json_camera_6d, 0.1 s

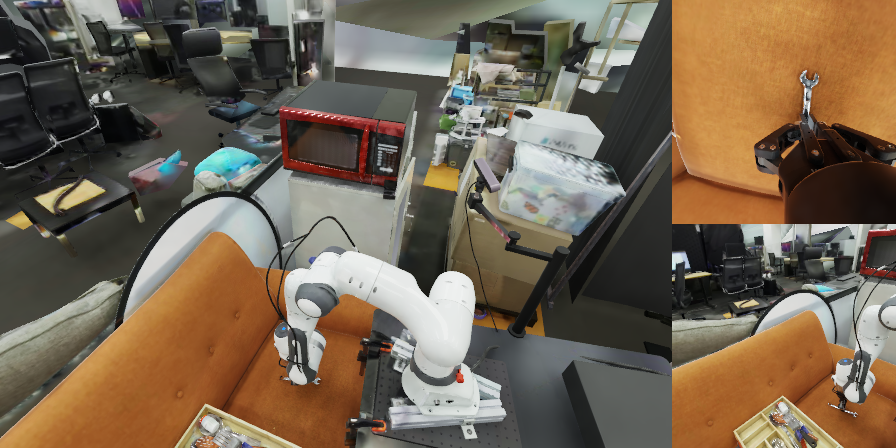R -144 633 1398, 10 78 62, -11 63 -77, 11. Camera 1416, 0 -78 -62
{"arm": {"position": [-0.144, 0.633, 1.398], "rotation": [0.988, -0.007, -0.153, -0.114, 0.627, -0.770], "gripper": 0.011}}

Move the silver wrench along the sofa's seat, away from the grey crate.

{"arm": {"position": [-0.146, 0.636, 1.400], "rotation": [0.989, 0.002, -0.150, -0.119, 0.621, -0.775], "gripper": 0.000}}
